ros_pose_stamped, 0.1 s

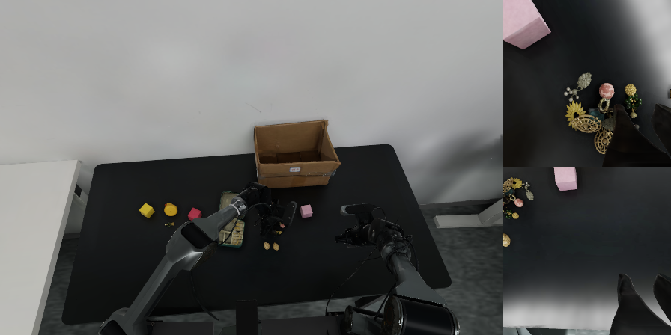R 240 -340 150, 30 2 -96, 5 -100 0, 26. L 334 -117 28, -13 -29 -95, -92 39 1, 29. Camera -80 -5 1050, 55 -4 -83, -5 -100 1
right_pose: {position: {x: 0.2398, y: -0.3397, z: 0.1498}, orientation: {x: -0.988, y: -0.024, z: -0.150, w: 0.005}}
right_gripper: {position: 0.0261}
left_pose: {position: {x: 0.3338, y: -0.1171, z: 0.0285}, orientation: {x: 0.547, y: -0.822, z: 0.084, w: 0.135}}
left_gripper: {position: 0.0285}

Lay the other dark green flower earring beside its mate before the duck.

right_pose: {position: {x: 0.2397, y: -0.3397, z: 0.1500}, orientation: {x: -0.989, y: -0.025, z: -0.149, w: 0.004}}
right_gripper: {position: 0.0251}
left_pose: {position: {x: 0.3294, y: -0.1233, z: 0.0230}, orientation: {x: 0.517, y: -0.839, z: 0.079, w: 0.148}}
left_gripper: {position: 0.0293}
